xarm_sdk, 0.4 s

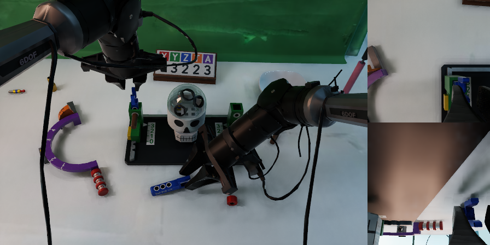R 333 6 26, -18 64 -74, -96 -27 0, 27. L 473 127 141, 40 2 -92, 3 -100 0, 18. Camera 17 30 537, 67 -1 -75, 1 -100 3
right.set_servo_cartesian([332.7, 6.1, 26.0, 179.7, 42.0, -74.5])
right.set_gripper_position(231)
left.set_servo_cartesian([473.1, 127.3, 141.5, -179.8, -23.4, 1.8])
left.set_gripper_position(153)

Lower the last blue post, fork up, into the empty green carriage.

right.set_servo_cartesian([330.3, 13.5, 19.2, 180.6, 42.4, -74.0])
right.set_gripper_position(241)
left.set_gripper_position(155)
